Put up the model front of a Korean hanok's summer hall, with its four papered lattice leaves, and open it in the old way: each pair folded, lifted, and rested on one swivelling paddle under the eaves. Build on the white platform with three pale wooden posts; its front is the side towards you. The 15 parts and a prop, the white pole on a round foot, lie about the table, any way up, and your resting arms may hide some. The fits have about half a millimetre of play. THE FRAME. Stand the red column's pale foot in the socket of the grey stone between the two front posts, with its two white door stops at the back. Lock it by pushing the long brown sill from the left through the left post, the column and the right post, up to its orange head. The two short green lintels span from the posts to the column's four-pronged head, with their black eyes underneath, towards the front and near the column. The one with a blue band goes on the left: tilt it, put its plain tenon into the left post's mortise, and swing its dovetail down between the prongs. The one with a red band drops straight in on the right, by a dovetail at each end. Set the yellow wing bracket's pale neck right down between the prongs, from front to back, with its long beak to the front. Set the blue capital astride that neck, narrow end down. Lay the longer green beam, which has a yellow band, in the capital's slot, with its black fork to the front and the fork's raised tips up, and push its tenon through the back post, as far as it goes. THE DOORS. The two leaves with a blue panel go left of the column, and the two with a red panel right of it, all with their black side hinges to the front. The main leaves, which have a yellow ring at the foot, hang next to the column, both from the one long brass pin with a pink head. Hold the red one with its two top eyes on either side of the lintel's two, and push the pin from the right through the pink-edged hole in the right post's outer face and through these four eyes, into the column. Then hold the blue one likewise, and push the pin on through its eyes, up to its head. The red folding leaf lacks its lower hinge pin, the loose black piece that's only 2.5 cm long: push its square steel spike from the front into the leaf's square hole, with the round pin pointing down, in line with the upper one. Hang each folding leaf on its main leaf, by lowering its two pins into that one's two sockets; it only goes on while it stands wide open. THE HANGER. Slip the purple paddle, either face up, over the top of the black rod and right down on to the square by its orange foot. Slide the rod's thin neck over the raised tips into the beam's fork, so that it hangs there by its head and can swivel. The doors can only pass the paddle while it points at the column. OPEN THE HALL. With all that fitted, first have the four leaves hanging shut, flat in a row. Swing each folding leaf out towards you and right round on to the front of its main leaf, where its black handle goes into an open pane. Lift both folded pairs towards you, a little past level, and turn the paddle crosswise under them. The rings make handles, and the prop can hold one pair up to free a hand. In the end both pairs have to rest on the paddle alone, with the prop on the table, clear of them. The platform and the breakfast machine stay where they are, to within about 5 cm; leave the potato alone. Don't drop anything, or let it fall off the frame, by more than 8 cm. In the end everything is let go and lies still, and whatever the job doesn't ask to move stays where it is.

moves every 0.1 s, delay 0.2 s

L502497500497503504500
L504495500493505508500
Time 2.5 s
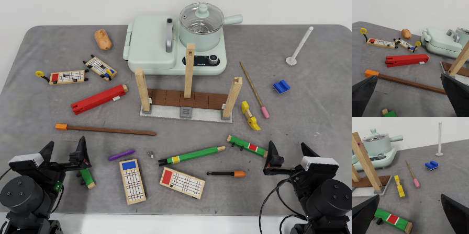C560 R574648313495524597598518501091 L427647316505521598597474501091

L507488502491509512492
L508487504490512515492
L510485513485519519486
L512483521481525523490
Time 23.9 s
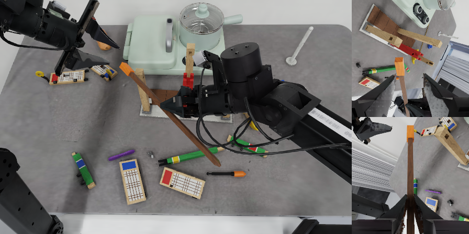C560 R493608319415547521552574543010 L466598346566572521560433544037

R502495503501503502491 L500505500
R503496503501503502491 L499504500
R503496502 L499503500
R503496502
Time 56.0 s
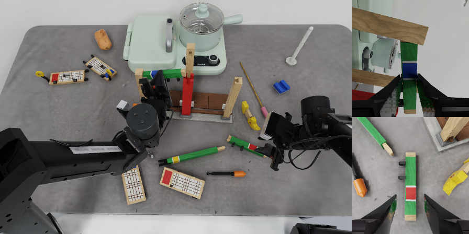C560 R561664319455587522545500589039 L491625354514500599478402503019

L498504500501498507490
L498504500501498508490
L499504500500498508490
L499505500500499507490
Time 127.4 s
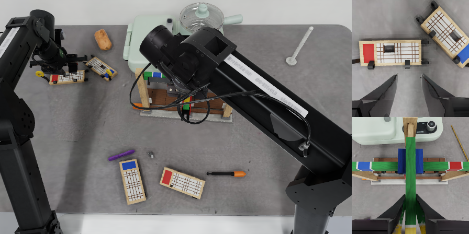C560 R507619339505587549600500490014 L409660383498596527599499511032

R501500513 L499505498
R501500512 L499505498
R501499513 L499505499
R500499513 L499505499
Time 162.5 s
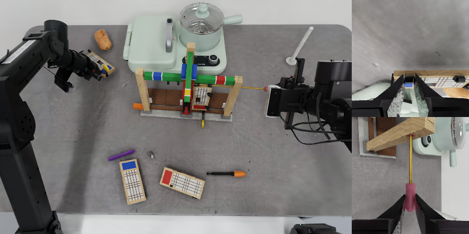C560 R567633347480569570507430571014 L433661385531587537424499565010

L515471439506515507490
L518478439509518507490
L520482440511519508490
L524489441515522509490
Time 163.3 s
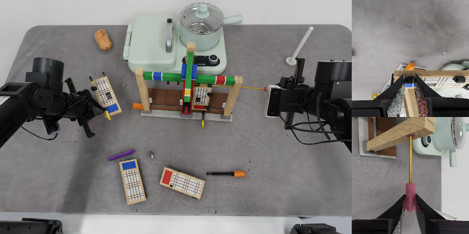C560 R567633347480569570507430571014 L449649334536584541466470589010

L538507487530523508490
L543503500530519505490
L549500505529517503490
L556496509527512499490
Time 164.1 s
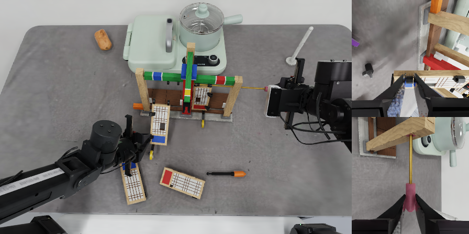C560 R567633347480569570507430571014 L486659324554557562509423563010

L510484520506499496490
L503486516504499497490
L502490508503500498490
L502492505503500499490
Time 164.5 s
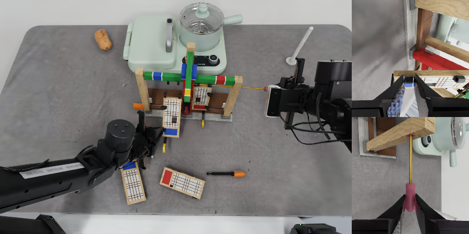C560 R567633347480569570507430571014 L490658329555552565506420559010

L502492505503500499490
L502492505503501499490
L502491505503501499490
L502492504503501499490
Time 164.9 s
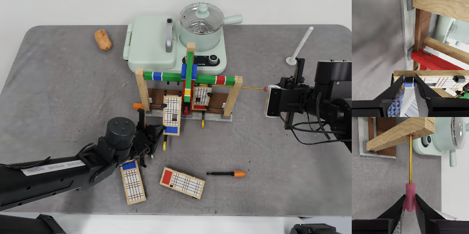C560 R567633347480569570507430571014 L490657330555552566505420559010

L502493503503500499490
L501493503
L502492503503500499490
L502492503503500499490
L502492503503500499490
L502492503503500499490
L502492503503500499490
L501494502
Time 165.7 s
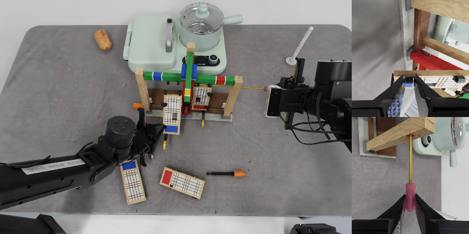C560 R567633347480569570507430571014 L491657330555552565505420559010

L500495502
L500497501
L500498501
L500498501
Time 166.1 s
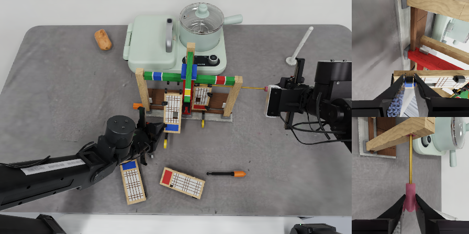C560 R567633347480569570507430571014 L491656331556550567505418557010

L500498501
L500498501
L500498501
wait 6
L499499502
L499499504
L499500503
L499502501
L500503502
L500503505
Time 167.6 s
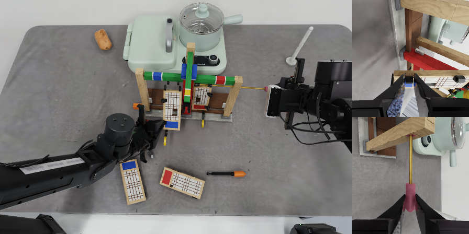C560 R567633347480569570507430571014 L491654332555549568504417556010

L501503506
L500503506
L500503505
L500503506
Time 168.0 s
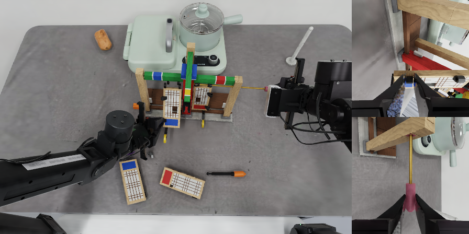C560 R567633347480569570507430571014 L491654335556549567504418556010

L500503504
L500503501
hold
hold
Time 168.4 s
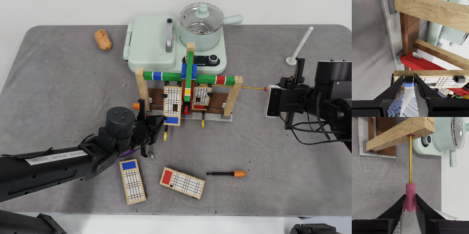C560 R567633347480569570507430571014 L491655336556549567504418557010

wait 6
R495500500
R489500501
R487500502
R486500502
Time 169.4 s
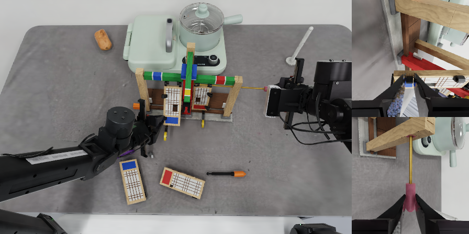C560 R565633347480569570507430571014 L491655336556550567504418557010

R486500502
R487500502
R492500502
R497500502
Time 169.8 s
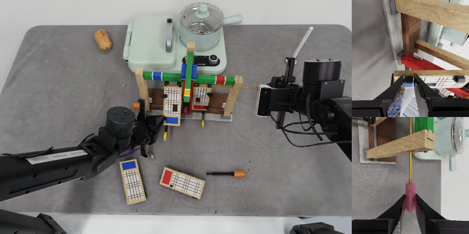C560 R561633347480569570506430571014 L491655336556550567504418557010

hold
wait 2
R493500501
R488500502
R487500502
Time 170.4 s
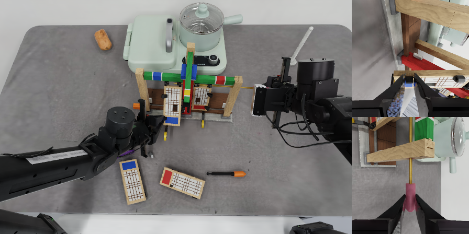C560 R558633347480569570507430571014 L491655336556550567504418557010

R487499502
R487500502
R487500502
R487500502
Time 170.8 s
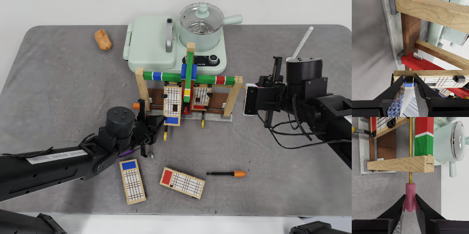C560 R553633348480569570506430571014 L491655336556550567504418557010

R487499502
R492500502
R495499501
R495499501
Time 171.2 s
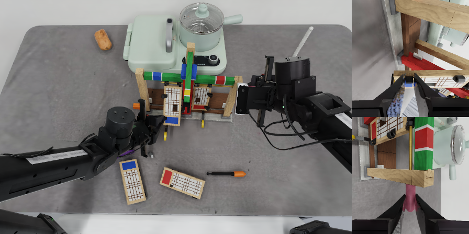C560 R550633348482569570506430571014 L491655336556550567504418557010

R495500501
R499500501
R502499501
hold
hold
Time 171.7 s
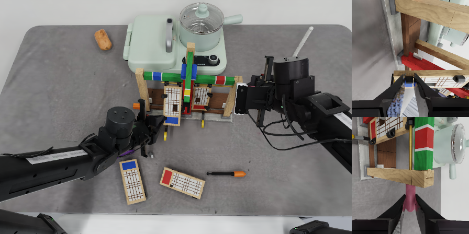C560 R550633348482569570507430571014 L491655336556550567504418557010

hold
hold
hold
hold
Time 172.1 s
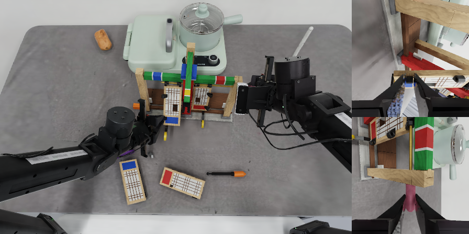C560 R550633348481569569507430571013 L491655336556549567504418557010

hold
R499499500501499500514
R499500500501499500514
R499500500500499500511
R503505498498501498500
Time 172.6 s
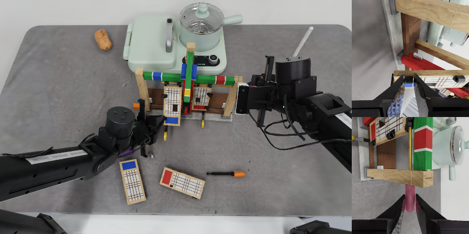C560 R549631349478567571507429570025 L491655336556550567504418557010

R504505498498501497500
R505505498498502497500
R505505498498502497500
R505505498498502497500 L501503506506500499490
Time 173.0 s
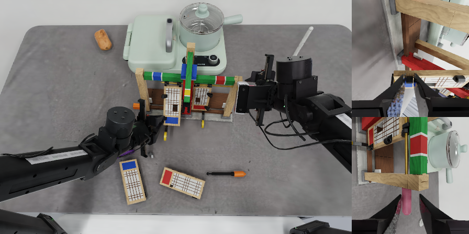C560 R548631349477567571507429570026 L491655336556550567504418557010

R505505498498502497500 L502507512512501499490
R505506498498501497500 L501505510510501499490
R504505498498501497500 L500502504504500500490
R503504499
R503504499
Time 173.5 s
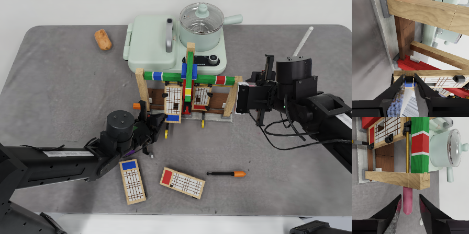C560 R549632348478568570507429570026 L491657339557542571504413549010

R502503499
R502502499
R502502499
R502502500
R502502500
R502502500
R502502499
R502502499
R502502500
R502502500
R502502499 L500500500500500500514
R502502499 L500500500500500500514
R502502500 L500500500500500500512
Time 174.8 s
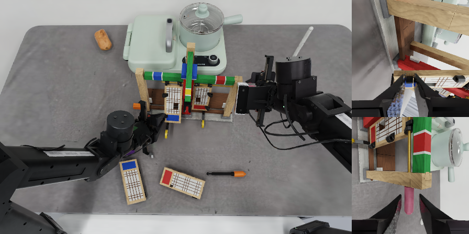C560 R549632348479568570507429571026 L492657339557542571504413549010

R502502500
R502502500
R502502499
R502502499
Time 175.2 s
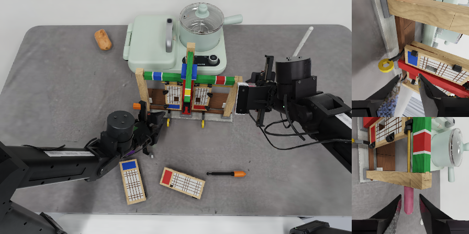C560 R549632348479568570507429571026 L492657339557542571504413549023

R504494492 L493495491
R506487484 L486490483
R509483478499502502500 L488483478500501501500
R511484476498504505500 L493480478499502502500
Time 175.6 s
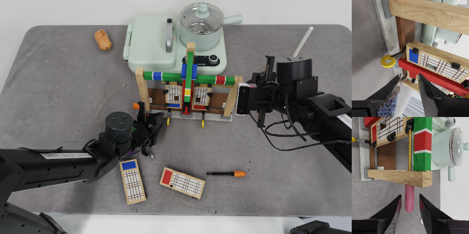C560 R550630346479568570506429571026 L489655336557542571503413548023

R514493473495511515500 L509479468493506510512
R516501470492517524500 L522480460488509518512
R520505466490522532500 L523492446483514529518
R521504464490524536500 L514508437480515538512
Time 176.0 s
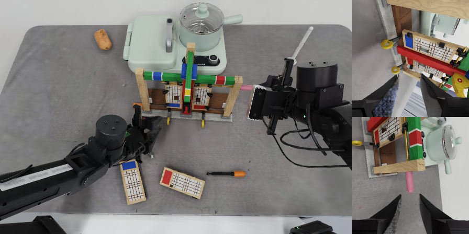C560 R555625337477567571525434570026 L494644325558550564515416552034

R521504463489525538500 L497520434481515545515
R520504463489525539500 L485521438485516548509
R518505466489523536500 L473520448490516549513
R516504469490521533500 L468515455494517549509
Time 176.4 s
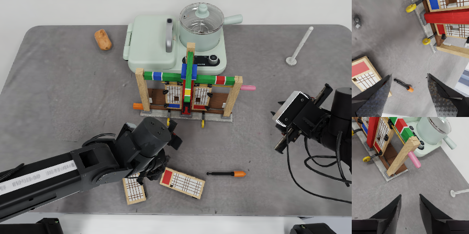C560 R564625324471562573571463560026 L498647302535585539562448558053

R511504475492516526500 L462513466498517549515
R507503480494512520500 L459511475501518548511
R502503489496506511500 L453515492504517543506
R500502495498502505500 L451518504505515539500
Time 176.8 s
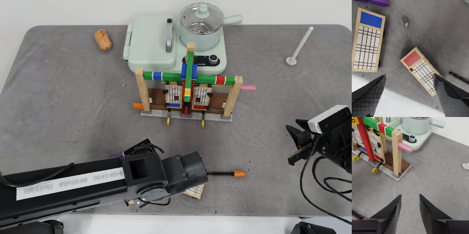C560 R570626315467557575590495543026 L489653287489594531591497541071

R499502498 L460516510505509525500
R499502498 L472512510504505514500
R499502498 L485505508504502505500
R499502499 L492500506503501502500
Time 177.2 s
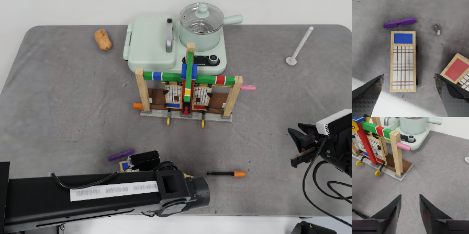C560 R570626314467557575591499541026 L475660289463584538592528529072

R499502499 L495498503
R500502499 L494498503
R500502499 L494499503
R500502499 L494498503502500502500
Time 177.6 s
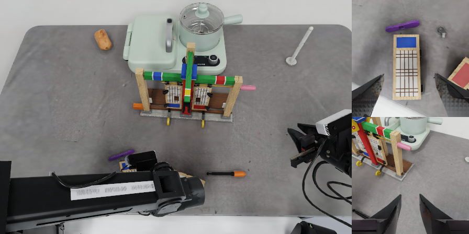C560 R570626314466557575591499541026 L474661290463584540592528528072

R500502499 L495498502502500502500
R500502499 L495497502
R500502499 L496497502
R500502499 L496497502
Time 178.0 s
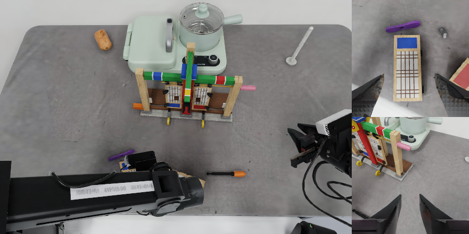C560 R570626314466557575591500541026 L473661290463584540592528528072

R499502499 L496497502
L496497502
L496497502
L496498501
L497499501
L498499500
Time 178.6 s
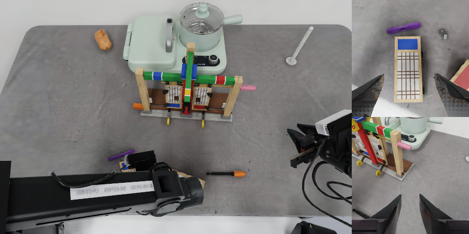C560 R569626313466557575591500541026 L473661290462583541592528528072

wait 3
L495507504
L492515507
L492520510
L494520510
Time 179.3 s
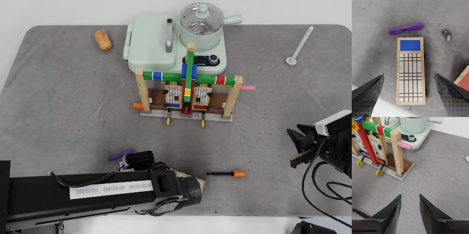C560 R569626313466557575591500541026 L471662291461582541591529529072

L496517509
L497513507
L499508504500501500466
L501504502500500500466
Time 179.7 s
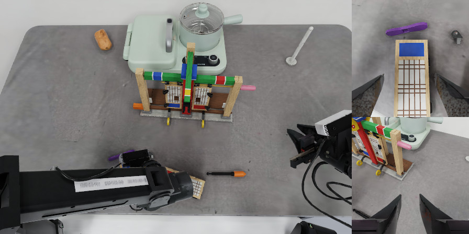C560 R569626313466557575591500541026 L468668294461582541591529529072

L501502501500500500478
L501501501500500500488
L501501501500500500488
L501501501500500500488
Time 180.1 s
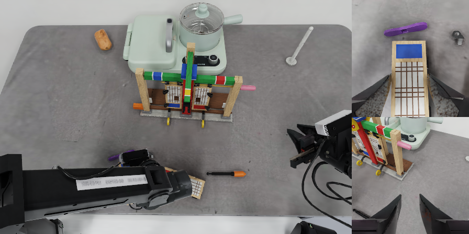C560 R569626313466557575591500541026 L468669295461582541591529529050

L501489501
L501476501
L498463499500499497490
L494457497500498495490
L490459495501487485490
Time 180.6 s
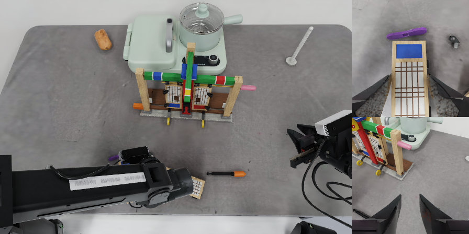C560 R569626313466557575591500541026 L468664295462583542592528529050

L488463493501476474490
L495477494500469467490
L503489496499467465490
L512500501498466465490
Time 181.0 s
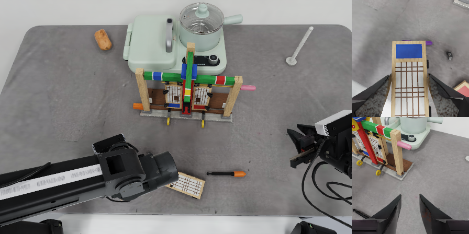C560 R569626313466557575591500541026 L465649294474589538588506547050

L518502505498466464490
L524501511497466463490
L528499515497467462490
L531497522497468461490
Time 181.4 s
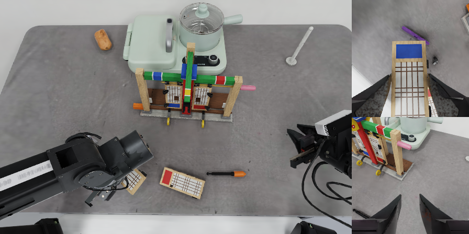C560 R569626313466557575591500541026 L467648295499595530556475579050

L532494526497469460490
L532490532496470458490
L532487536496471457490
L532485544496473456490
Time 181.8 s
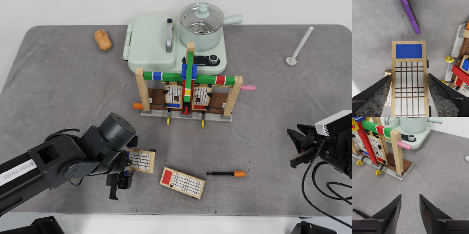C560 R569626313466557575591500541026 L475648303529590532504465594050

L531482550497475455490
L530487556497480457490
L529491560498484459490
L525497550500491471490
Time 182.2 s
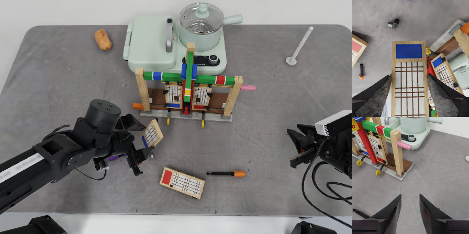C560 R569626313466557575591500541026 L485647322558568545452485586050

L523499539502496481490
L518496527503500490490
L513491521503502493490
L509489512503503495490
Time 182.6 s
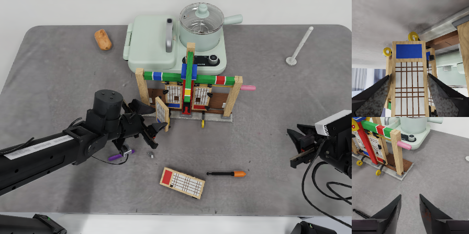C560 R569626313466557575591500541026 L490651337567555550441499580050

L507492506502503496490
L507493502502502497490
L506492503502502497490
L506492503503502497490
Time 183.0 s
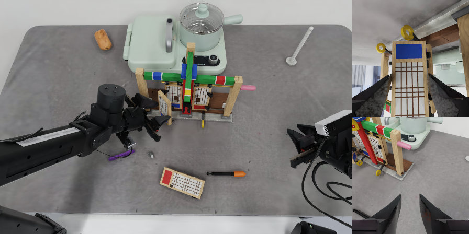C560 R569626313466557575591500541026 L492651341568553550440500580050

L506492503502502497490
L506493503502502498490
L505493502502502498490
L504494501502502498490
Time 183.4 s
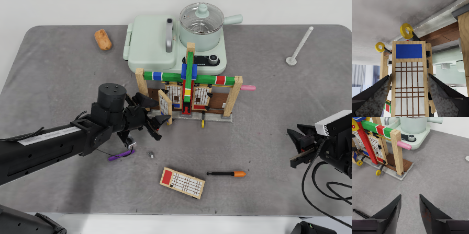C560 R569626313466557575591500541026 L492650342568553551440500580050

L504494500502502498490
L504494500502502498490
L504495500502502498490
L505495500502502498490
L504494501502502498490
L504494500502502498490
L504494500502502498490
L504494500502502498490
L504494500502502498490
L504494500502502498490
L504492500502503498490
L502491499501504499490
L501492499501503499490
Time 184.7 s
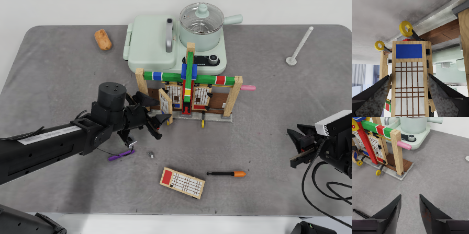C560 R569626313466557575591500541026 L493649342569552550441500581050

L500496499
hold
hold
hold
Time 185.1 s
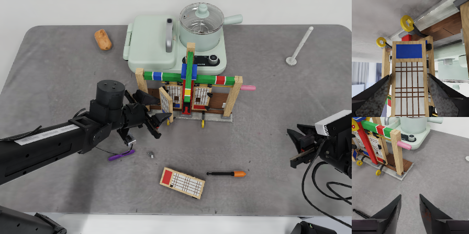C560 R569626313466557575591500541026 L493648342571551549443500582050

L499501501499500500490
L498502503
L499503506
L501502509
L502501506
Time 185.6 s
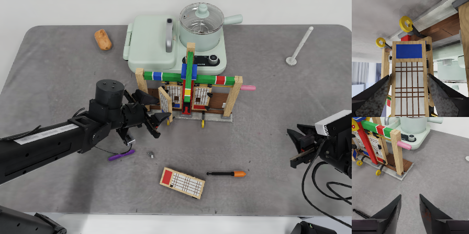C560 R569626313466557575591500541026 L492648342570551549443500582050

L501500503
hold
hold
L501503501
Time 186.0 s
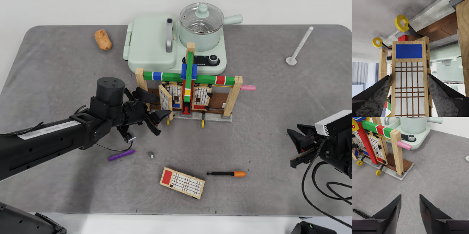C560 R569626313466557575591500541026 L493648344570551549443500582050

L501506501
L501507501
L500508501
L500506500
L500503500
